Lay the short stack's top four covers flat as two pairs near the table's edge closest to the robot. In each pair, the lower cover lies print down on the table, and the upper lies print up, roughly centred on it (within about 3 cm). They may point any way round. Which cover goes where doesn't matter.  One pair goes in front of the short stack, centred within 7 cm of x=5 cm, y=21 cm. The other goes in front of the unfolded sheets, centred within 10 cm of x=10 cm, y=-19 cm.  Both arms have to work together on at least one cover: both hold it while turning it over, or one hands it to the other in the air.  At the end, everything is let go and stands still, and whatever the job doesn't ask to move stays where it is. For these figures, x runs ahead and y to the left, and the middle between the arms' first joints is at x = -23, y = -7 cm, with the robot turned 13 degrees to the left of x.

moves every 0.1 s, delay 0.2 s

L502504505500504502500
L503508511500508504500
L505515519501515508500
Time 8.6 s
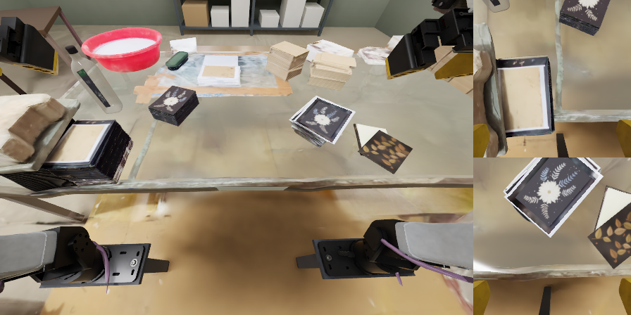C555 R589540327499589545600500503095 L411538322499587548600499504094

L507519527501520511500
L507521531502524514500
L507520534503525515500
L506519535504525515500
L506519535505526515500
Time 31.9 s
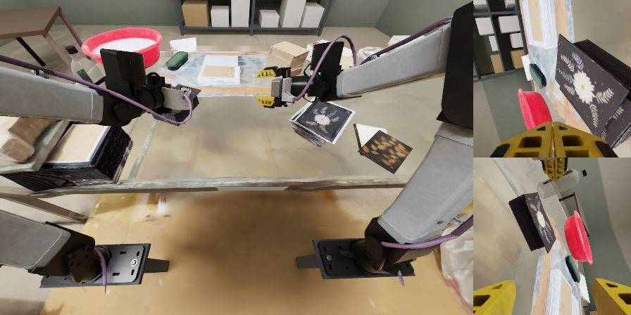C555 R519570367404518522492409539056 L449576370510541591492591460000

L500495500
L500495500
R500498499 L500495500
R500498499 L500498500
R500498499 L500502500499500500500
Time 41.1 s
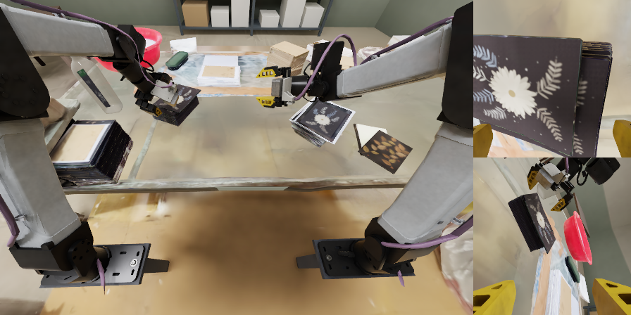C555 R519570367404518522492409540056 L435595382516591539465542416089

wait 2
L500509501
L501517501
L501530501
L501539502
L501537504
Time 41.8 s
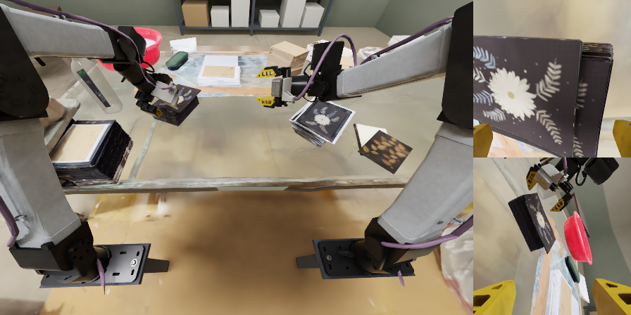C555 R519570367404518522492409540056 L435597382516591539465542416089

L501533505
L501532505
L501534502
L500532498496500500500
L499529494496500500500
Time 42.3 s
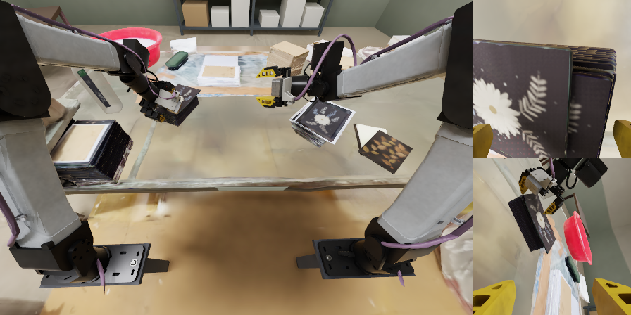C555 R519570367404518522492409540056 L435604383516589542465545418089

L496525488496500500500
L494521484496500500500
L492520477495500501500
L490518472493500501500
L487518469492500501500
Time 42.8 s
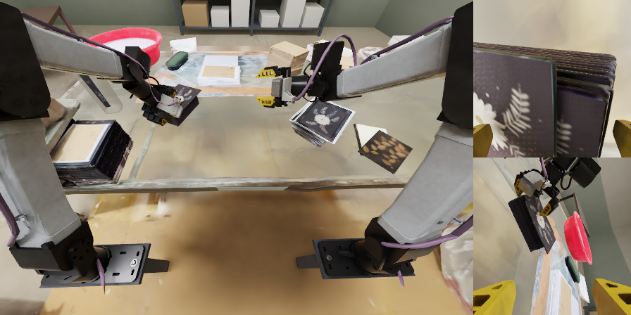C555 R519570367404518522492409540056 L436606382517588545465548420090

L486518468492499501500
L485518468492499501500
L485517468492499501500
L487516474492499501500
L490515479492499502500
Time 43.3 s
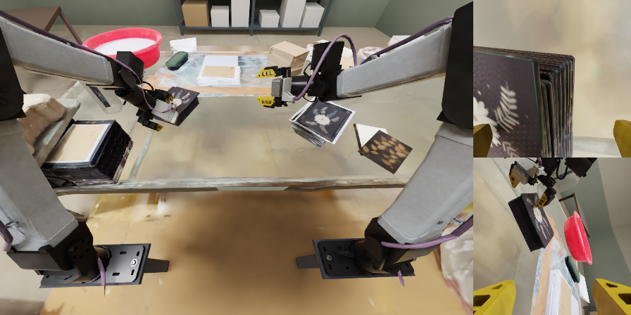C555 R519570367404518522492409540056 L433606374518588545465548420090

L492510484493499502500
L493504485492499502500
L493486487493498501500
L493469489493498501500
L494456496496498501500
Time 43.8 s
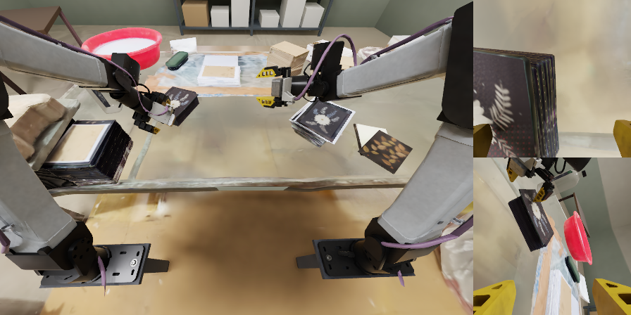C555 R519570367404518522492409540056 L432606370518589542464545418090

L495449502
L501463513502498499500
L505480518504498498500
L506494518503498497500
L507509517498498498500
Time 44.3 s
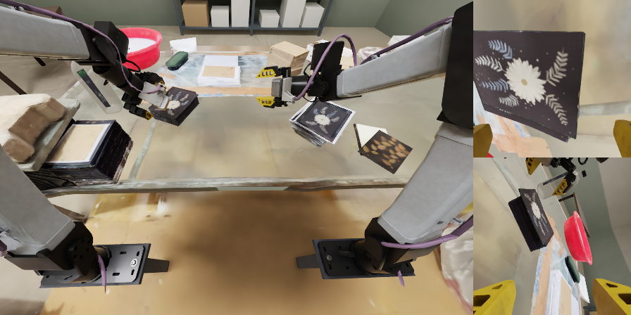C555 R519570367404518522492409540056 L432588374518587546465550421090

L507517519496499500500
L507525517493499501500
L505530509490498501500
L502525504491498502500
L500521504492497502500
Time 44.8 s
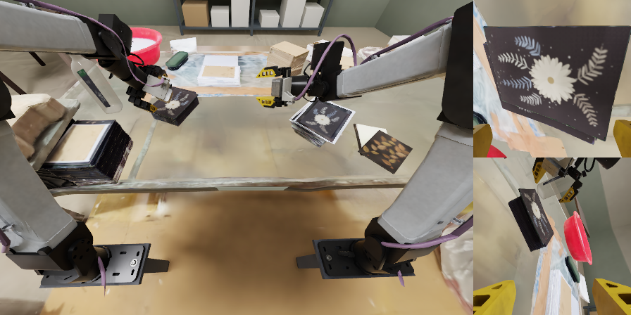C555 R519570367404518522492409540056 L435589380520587546465550421090

L499520504493497503500
L500522505493497503500
L499523503493497503500
L498518500493497502500
L496512499494497502500
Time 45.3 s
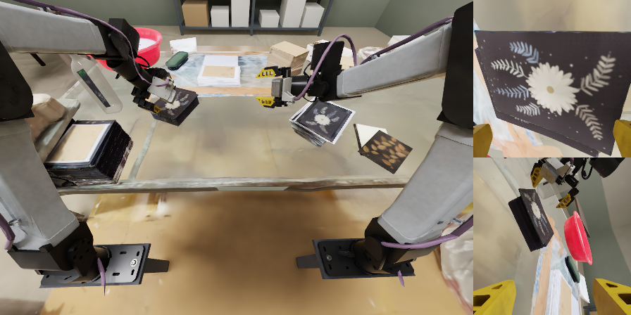C555 R519570367404518522492409540056 L436592382519588543464547419090

L496510500495497502500
L496512500495498502500
L496514500495498502500
L496514500495497502500
L496514501496498502500
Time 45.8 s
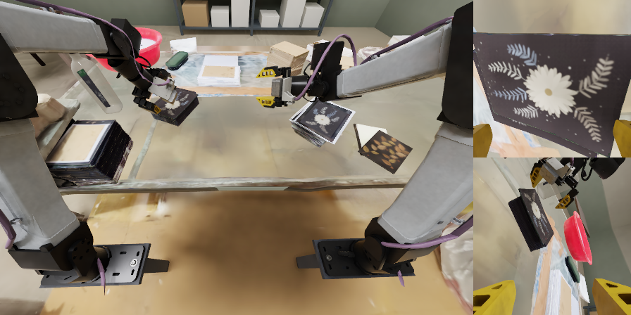C555 R519570367404518522492409540056 L436591381519589541464546418090

L496514501496498502500
L497513500496498502500
L498509499497498501500
L498504500
hold
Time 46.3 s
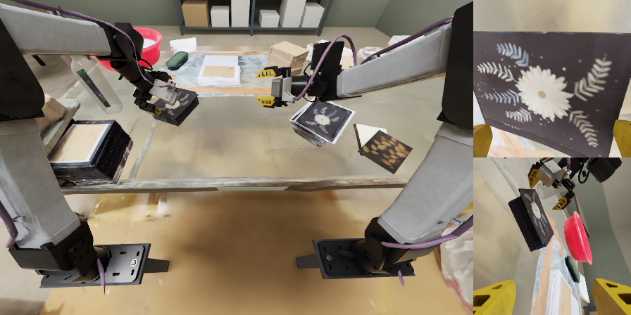C555 R519570367404518522492409540056 L435595381517591538465542416090

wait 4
L500496495
L500491491
L499492488
L499492486500501500500
L500490487
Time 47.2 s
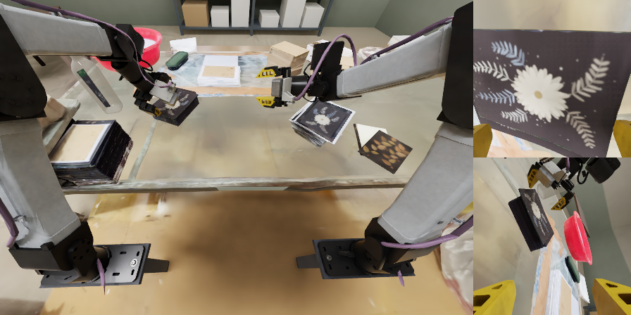C555 R519570367404518522492409540056 L435595381516591538465541416090

L500486490503502500500
L501491494503502500500
L501498497504501500500
L502510501504502500500
L502519503504501500500
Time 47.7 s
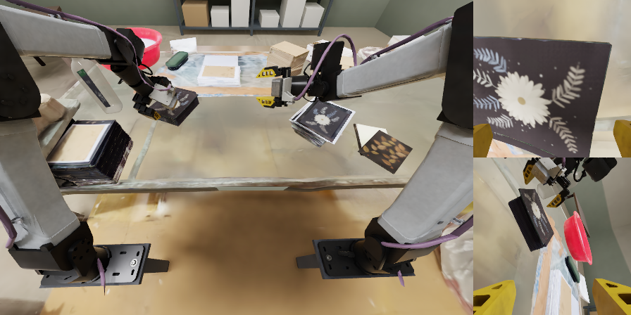C555 R519570367404518522492409540056 L435597377516592535465539415090

L502517504504501500500
L502516504503501500500
L501516502
L501517501
L500516497
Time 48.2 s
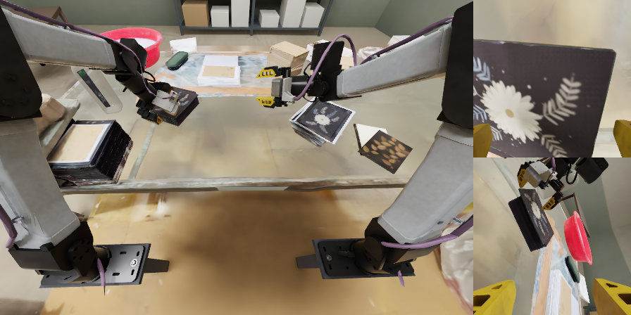C555 R519570367404518522492409540056 L435602378516591538465541416090

L499513494
L496509487
L493505482
L492504474
L489503468
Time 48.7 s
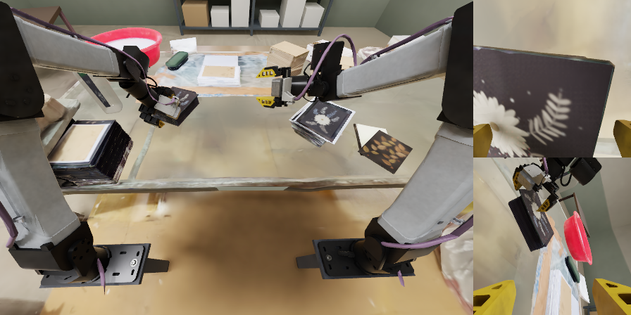C555 R519570367404518522492409540056 L435606378516590541465544417090

L487502466497501500500
L487502465497502500500
L487502466497502500500
L488502467497502500500
L491501473497502500500
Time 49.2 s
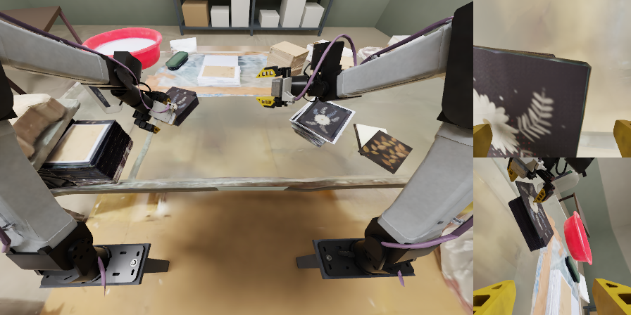C555 R519570367404518522492409540056 L431606370516590541466544417090

L494500478497502500500
L496494484
L497489485
L498479487
L498470490
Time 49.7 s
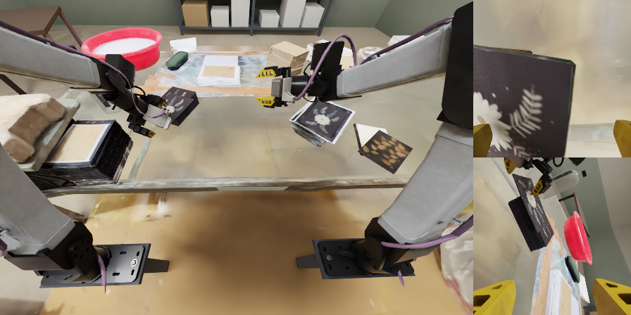C555 R519570367404518522492409540056 L430606365516590540465543417090

L502471502508500499492
L504475512517499498492
L505482513518499498495
L506489514521498496491
L506489518525497496492
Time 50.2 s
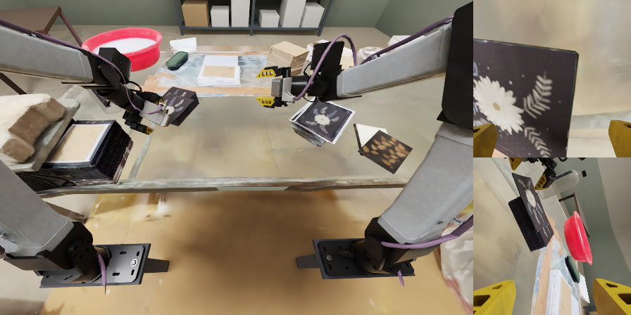C555 R519570367404518522492409540056 L430602364516588544466547418083

L506486516523498496500
L507481519525497496491
L507476522528497495491
L506478518527497496495
L505477518529496495492
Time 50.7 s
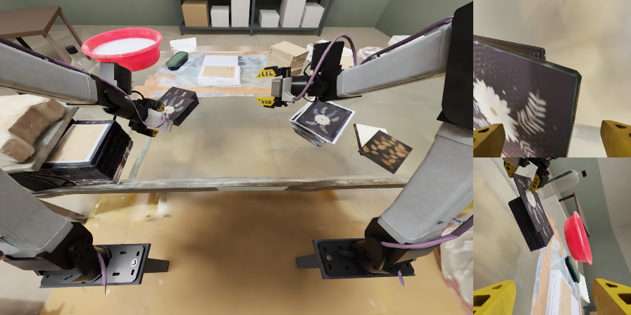C555 R519570367404518522492409540056 L431606367517578560471562427066

L504474519532495494492
L503475518534494494490
L503475517534493494493
L502476516530494495494
L501475513525495495500
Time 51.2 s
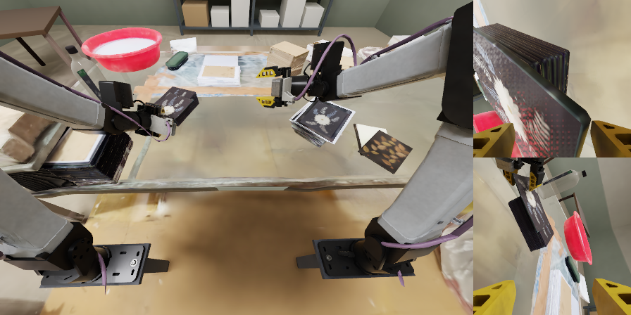C555 R519570367404518522492409540056 L432606369516558580479581445053

L500474511520496497500
L500477508515497498500
L500482504510499499500
L500488501507499499500
L500492499505499499500
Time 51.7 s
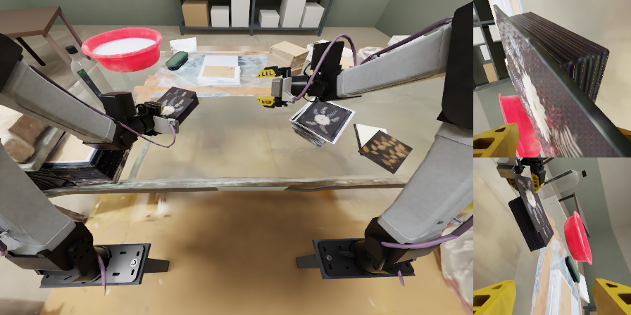C555 R519570367404518522492409540056 L432602373514543589484590460051

L500493499504499499500
L500494499503500500500
L500494500
L500495500
L501496500
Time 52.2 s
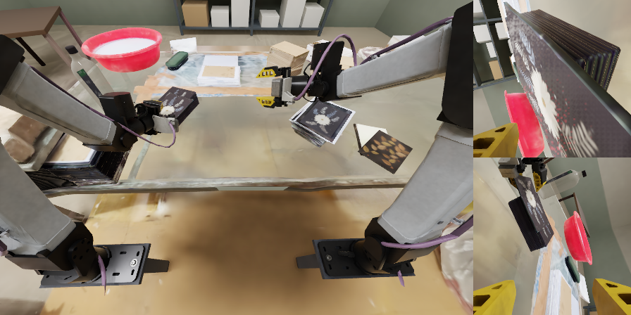C555 R519570367404518522492409540056 L432601373514540591485591462051

L501497500
L500497500
L500497500
L500498500
L500498500
L500498500
L500498500
L500498500
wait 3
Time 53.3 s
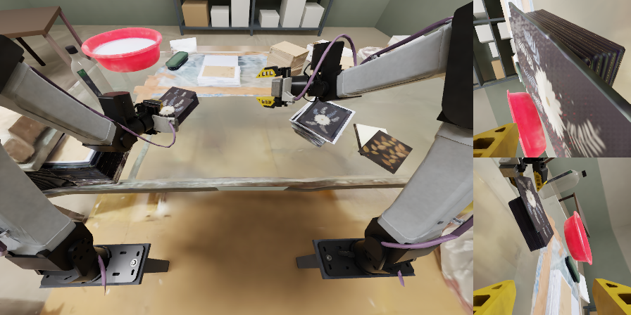C555 R519570367404518522492409540056 L432600373514539591485592463051

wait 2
L500498499500501500493
L500495499500503500493
L501488500500503499487
L503482502500503499490
L501479504499502499480
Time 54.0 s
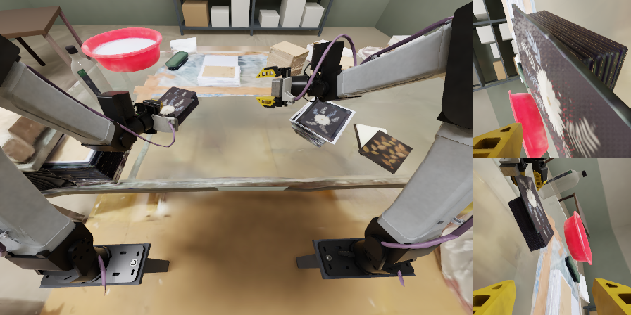C555 R519570367404518522492409540056 L433599373516538591484592464040

L501478506499501500485
L501479508499501500480
L502482509499500500488
L502483508499500500487
L503483508499500499493
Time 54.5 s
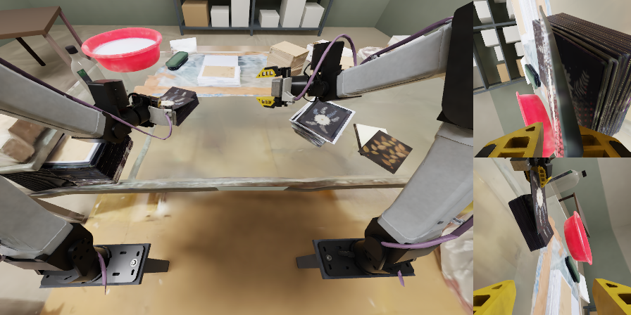C555 R519570367404518522492409540056 L434590374517538591483592465007

L500480505
L500477503
L502466498
L505457494500498498497
L506460494
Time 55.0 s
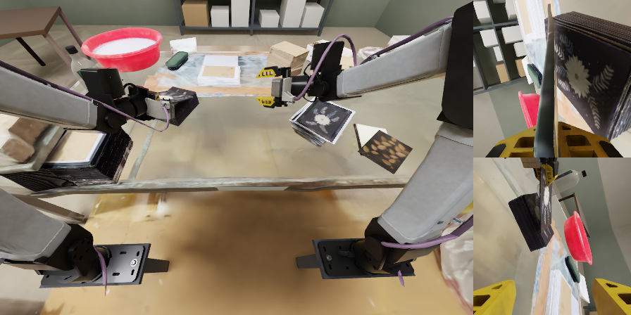C555 R519570367404518522492409540056 L434584374517539590483592463004

L519474492499496497497
L529491491497494495497
L533502489496492494497
R495502501 L532504488497490494497
R490504502 L528502487498488493497
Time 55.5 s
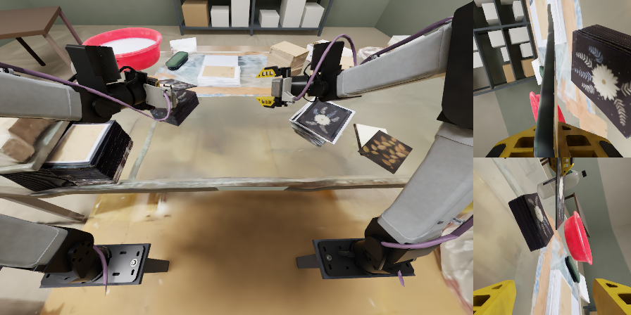C555 R519570367404518522492409540056 L445573370518538591485592464004

R488504504 L524500489498487494497
R481506507 L525498489499487493497
R475505508 L525498489499487493497
R473503511 L524496491500487493497
R481497511503502501500 L513495496501489494497
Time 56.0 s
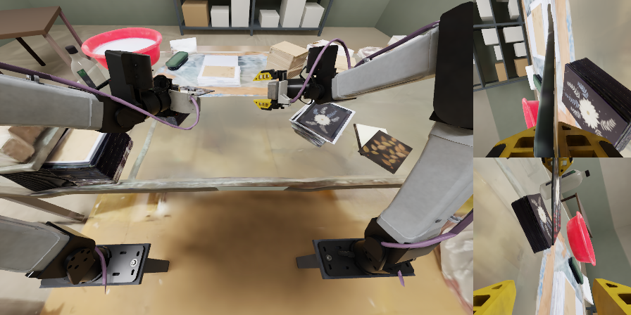C555 R515574367404520521491410542056 L460574363514540590492592461004

R483494513504503501494 L509494500501489495497
R483494513504503501494 L509493502502489495497
R480495512504502501500 L512493501502490495497
R482496510503502501500 L513495501501493496497
R485495510503502501500 L508499503500493497497
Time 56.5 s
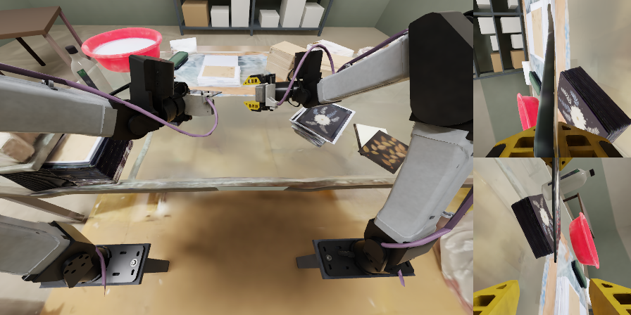C555 R508576369404520521490409541051 L468573359509539591499592461004

R488494510503502501500 L505500505500493497497
R488493510503502502500 L505500505500494498497
R488494509503502502500 L507500504500495498497
R489494508503502501500 L506499505500496498497
R489493508503502501500 L506499505500496498497
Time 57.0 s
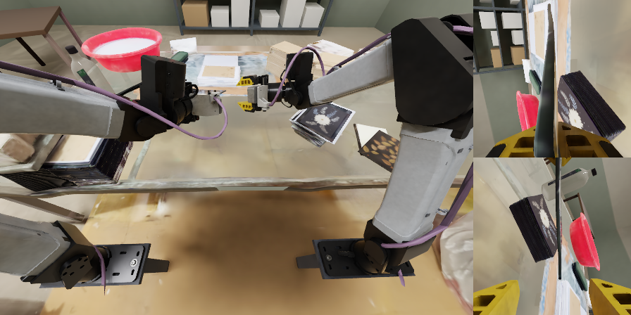C555 R504578370404520521491409541051 L471573358507539592502592460004

R490492508503501501500 L505499505500496498497
R492492508503501501500 L505500505501496498497
R494493507503501501500 L503500506501496498497
R495494506502502501500 L502500507501496498497
R495494505 L501499507501497498497
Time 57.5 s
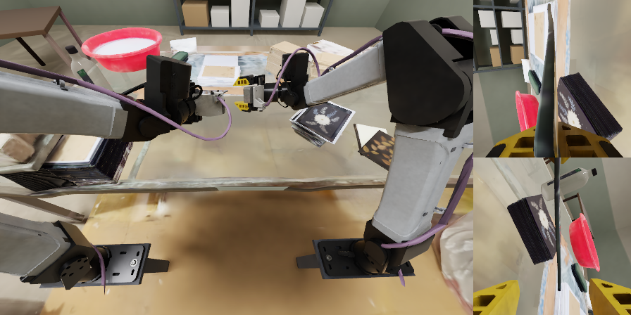C555 R502578371404520522491409541051 L472573357506540592503592460004

R496494505 L502498507501497498497
R496494505 L502498506
R497494505 L501497504
R497495504 L501498502
R499497502
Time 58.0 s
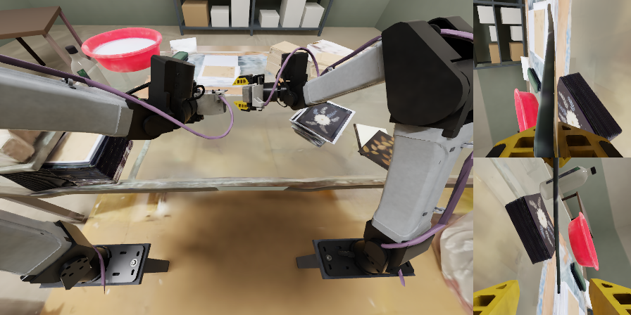C555 R501577372405519523491409540051 L473573359504539592505592460004

hold
hold
hold
hold
hold
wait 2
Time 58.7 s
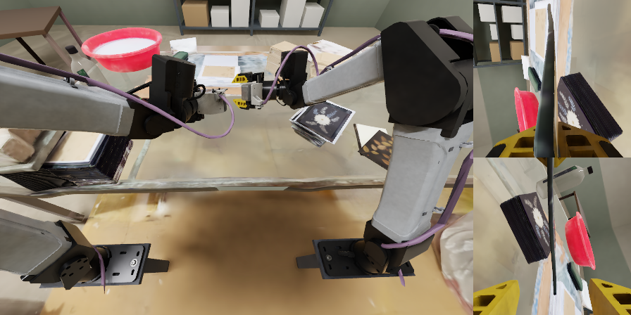C555 R501576372405518524492408539051 L473573359504539592506592461004

hold
R486503503500499500493
R471505506500499500493
R466506507
R467505506
R472503507
R480501510500503500482
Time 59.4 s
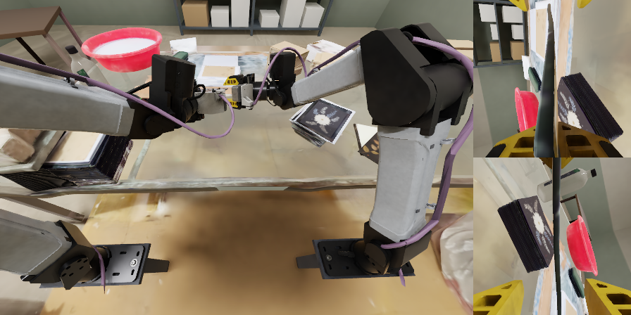C555 R491579373404519521491408539044 L473573359504539592506592461004

R484502508500503500482
R490502505499502500472
R495501504499501500481
R499499503500501500483
R501500501500501500493
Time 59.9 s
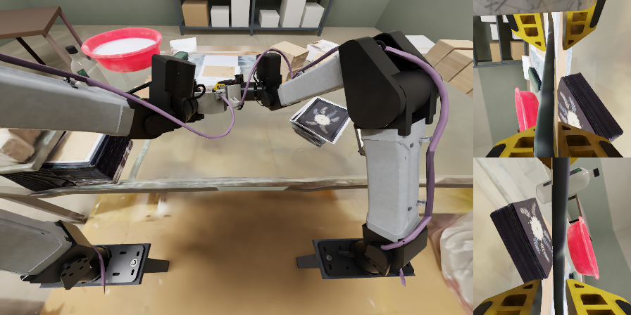C555 R484579376404518523492408538007 L473573359504539592506592461004

L500498499500500500519
R502501500 L500498498500500500519
R503501500 L500496492500500500535
R504501500 L498495486500500501521
R507500499 L496491475500500501521
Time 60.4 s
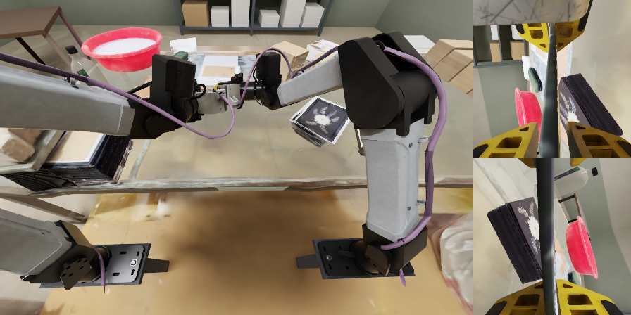C555 R484579376404518523492408538003 L473573359504539592506592461031

R510500498 L492488465499499501510
R521498494 L482495473495495502510
R530494491 L473504486491492504505
R541486487501501499497 L466513497488489505510
R548477486504503499497 L462508503488487505508
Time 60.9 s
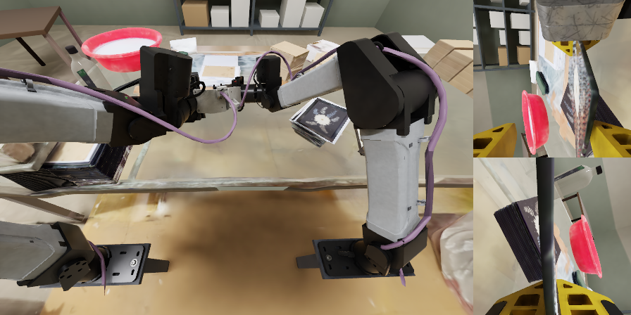C555 R487583374405520522491410542003 L475567351507538592506592462056

R547470482505504499497 L463504504489488504500
R532470483506501500497 L471506501491491503500
R528477477504505497497 L467512502488493504507
R529485471501510494497 L462516505485495504508
R527490472500512493497 L465514507485496503500
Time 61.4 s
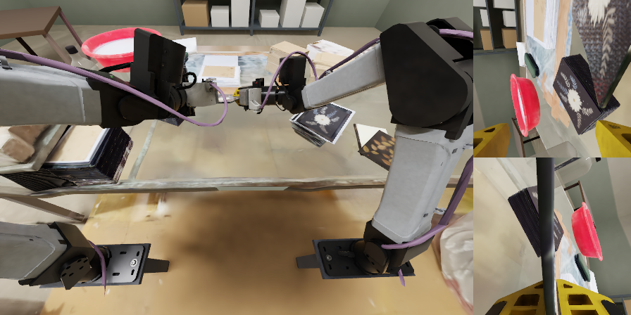C555 R503579370407522529492410542004 L465567354495546589508589455067

R529488475501515492497 L470519508484502502500
R532489477501518491497 L475527507483508503500
R529494478499516491497 L480528504484510503500
R531494477498517491497 L482527505485512503507
R533495476497519491497 L486525506485515503507
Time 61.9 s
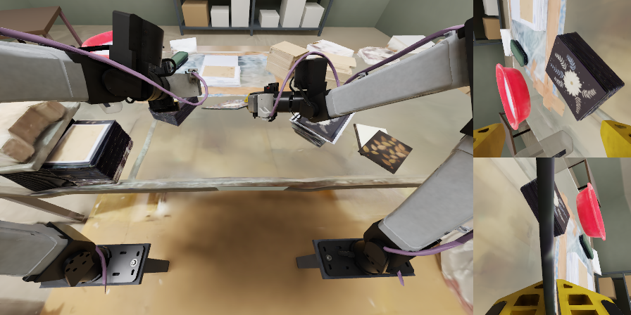C555 R513578358416533544491413548004 L452569361492556583509583445071

R530499476496516492497 L488521505487513502500
R525498479496515493497 L485523506486514502500
R523499482496514494497 L485526507485516502500
R517502485480519509497 L481528510484518503506
R512501489466525524497 L479530509483519503506
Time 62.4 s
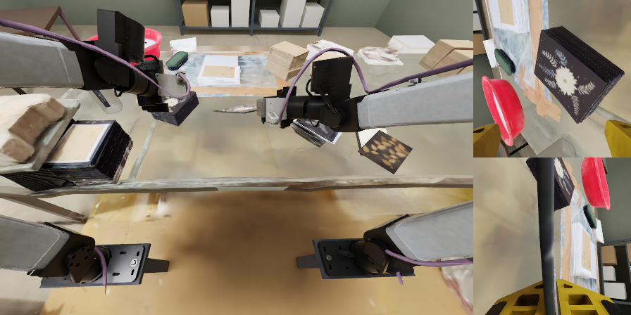C555 R523576351429542557492415552004 L445573367502564577500577436077

R506499495455530537497 L480530507482520503506
R504499495449532543497 L482530505482520503500
R503497494447534547497 L483530504482520503505
R502496494446534549497 L483532502481520503500
R502495495447534548497 L488537502480517503500
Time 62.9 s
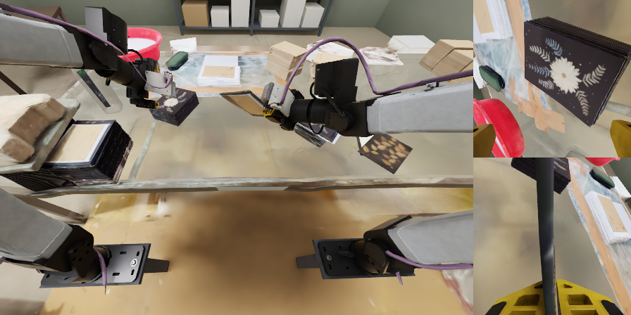C555 R525578349433545559540455580004 L435579377511574566484567428087

R502495495452531544497 L494540500479514503500
R502495495460526536497 L499538494480511502500
R502494495464524534497 L502536490481508501500
R502494496467522531497 L502531488483505500500
R502493496471520528497 L502528488485503500500
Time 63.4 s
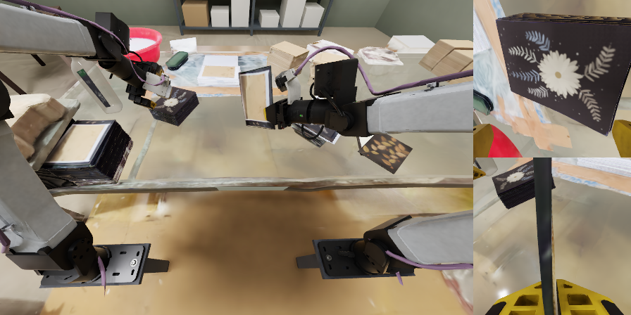C555 R525579349433546559574528562004 L431588384515583553470555422088

R502493496476517524497 L503526487486502500500
R502493496484511517497 L503522485488502499500
R502493496480514520497 L501520486488501500500
R502493496475518525497 L502520487489501500500
R502493496471520528497 L502521488489501500500
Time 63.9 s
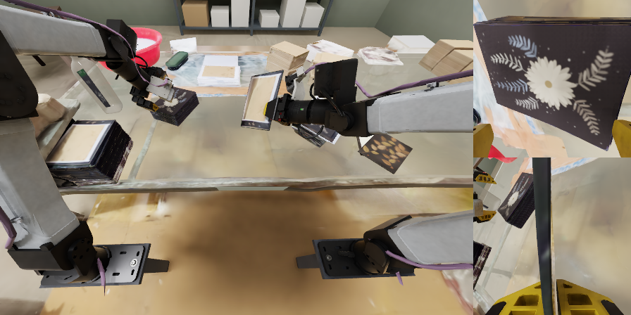C555 R525578349433546559571563531004 L431592386515587548468550419088

R502493497464524535497 L502518485489501500500
R502493497458528540497 L500513482489501500500
R502493496468522531497 L500511482490501500500
R502493496481514520497 L500511483491501500500
R502493496492507510497 L500512483491500500500
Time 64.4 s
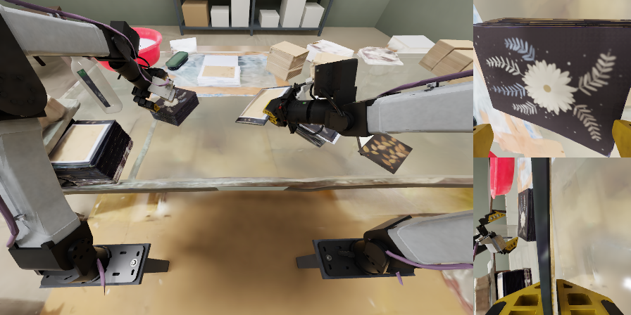C555 R525578349433546559542588479004 L432593387515588546468548418088

R502493496497503505497 L500513484492500500500
R502493497500501503497 L500512484492501500500
R502493497 L500512484492501500500
R502493497 L500512485492501500500
R501493498 L500510488494500500500
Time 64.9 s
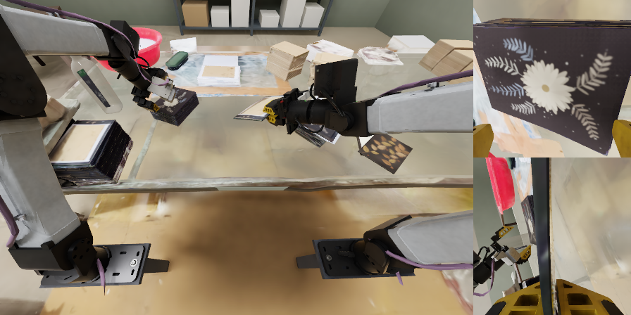C555 R525578349433546559532589468004 L432593386515589544468546417088

R500495499 L500508491495500500500
L500507495
L500505497
L500504499
L500503500
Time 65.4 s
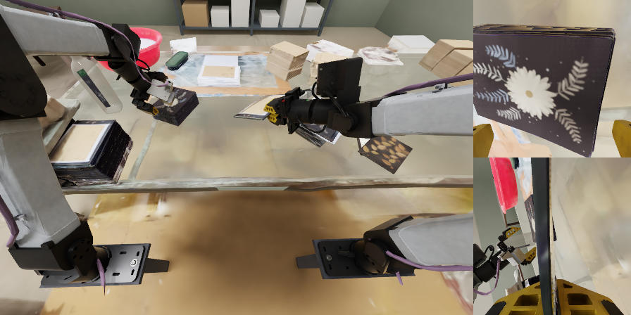C555 R525576348433544559532590469004 L432595382515591539468542415088

hold
hold
hold
hold
hold
